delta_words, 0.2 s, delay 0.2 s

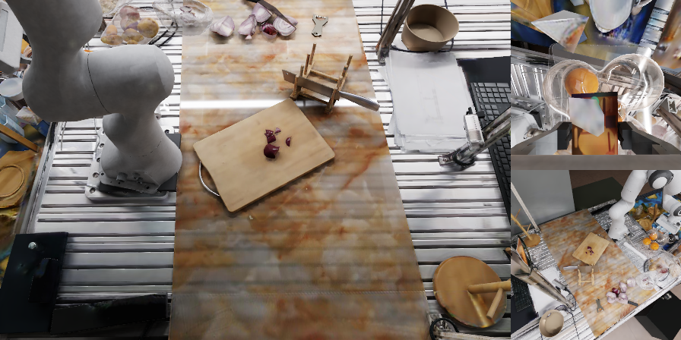R -608 665 635, 45 89 8, -23 3 97, 49. Camera 827, -1 92 40, 100 1 0

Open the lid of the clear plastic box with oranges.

R left 40 up 19 near 5 tipaway 3 tipright 18 close 4
